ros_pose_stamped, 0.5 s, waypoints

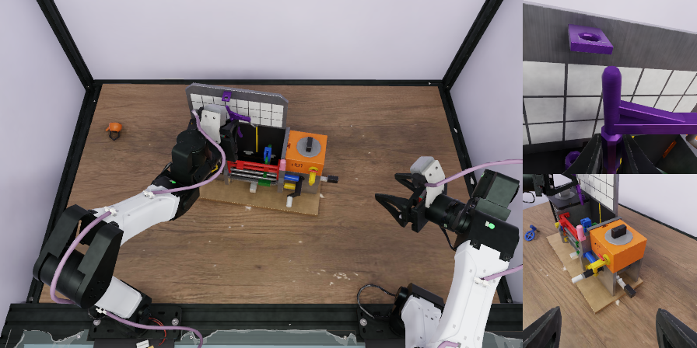R 215 -245 267, 66 65 -38, 71 -71 1, 61. L 408 87 229, 87 -46 -15, -42 -88 23, 12. Camera -178 25 979, 51 -1 -86, 0 -100 1
right_pose: {position: {x: 0.2147, y: -0.2445, z: 0.2674}, orientation: {x: -0.766, y: -0.319, z: -0.518, w: 0.209}}
right_gripper: {position: 0.0611}
left_pose: {position: {x: 0.4082, y: 0.0868, z: 0.2294}, orientation: {x: 0.753, y: -0.096, z: 0.609, w: 0.229}}
left_gripper: {position: 0.0118}

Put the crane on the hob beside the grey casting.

right_pose: {position: {x: 0.2147, y: -0.2445, z: 0.2674}, orientation: {x: -0.766, y: -0.319, z: -0.517, w: 0.210}}
right_gripper: {position: 0.0622}
left_pose: {position: {x: 0.4255, y: 0.0867, z: 0.2218}, orientation: {x: 0.767, y: -0.102, z: 0.594, w: 0.220}}
left_gripper: {position: 0.0000}
